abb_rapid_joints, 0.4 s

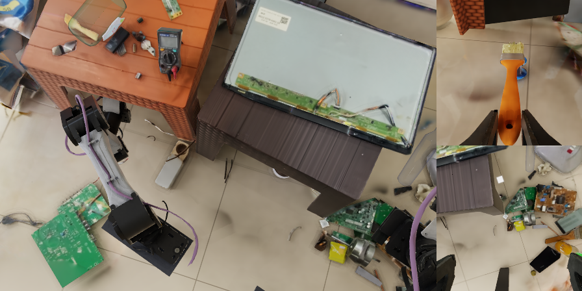R joints -13 74 90 -80 -6 -11, 271 -244 276, 45 0 -89, -1 -100 -1, 90. L joints 65 187 81 86 38 13, 292 578 -239, 87 41 -26, 42 -91 0, 18. Camera 53 29 1021, 21 14 -97, 56 -83 0
T_ROB_R: MoveAbsJ [-13.0,74.4,90.0,-79.8,-5.9,-10.8], vmax, fine, tool0;
T_ROB_R: g_MoveTo 89.6;
T_ROB_L: MoveAbsJ [64.9,186.7,80.7,86.2,38.4,12.8], vmax, fine, tool0;
T_ROB_L: g_MoveTo 18.2;

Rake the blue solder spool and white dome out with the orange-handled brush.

T_ROB_L: MoveAbsJ [62.8,189.9,83.7,86.4,34.6,10.4], vmax, fine, tool0;
T_ROB_L: g_MoveTo 4.3;
